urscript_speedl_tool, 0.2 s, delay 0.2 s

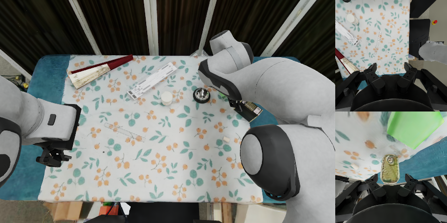R 357 744 340, 51 71 -49, 69 0 72, 85. L -257 507 117, 2 100 1, -5 1 -100, 85. Camera 820, 1 93 37, 100 -1 0

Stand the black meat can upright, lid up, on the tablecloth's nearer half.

speedl(in_tool([0.000, 0.000, 0.000, 0.00, 0.00, 0.00]), a=5) # right
rq_move(1) # right
speedl(in_tool([0.000, 0.000, 0.000, 0.00, 0.00, 0.00]), a=5) # left
rq_move(0) # left
